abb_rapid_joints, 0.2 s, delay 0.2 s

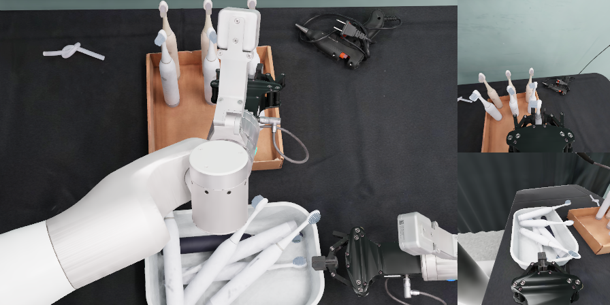R joints 26 50 -49 -77 39 -16 64, 368 -120 76, 3 96 -29, 100 -4 -1, 0. L joints -66 17 80 -85 -95 13 59, 600 -29 192, 83 -17 -54, -14 -99 10, 11. Camera 171 7 978, 37 0 -93, -1 -100 0
T_ROB_R: MoveAbsJ [26.2,49.9,-49.5,-76.8,39.2,-16.3,63.5], vmax, fine, tool0;
T_ROB_R: g_MoveTo 0.0;
T_ROB_L: MoveAbsJ [-65.6,17.4,80.0,-84.8,-95.4,13.2,59.3], vmax, fine, tool0;
T_ROB_L: g_MoveTo 11.4;

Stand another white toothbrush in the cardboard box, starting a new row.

T_ROB_L: MoveAbsJ [-65.1,12.9,84.8,-77.7,-89.9,11.4,58.0], vmax, fine, tool0;
T_ROB_L: g_MoveTo 0.0;
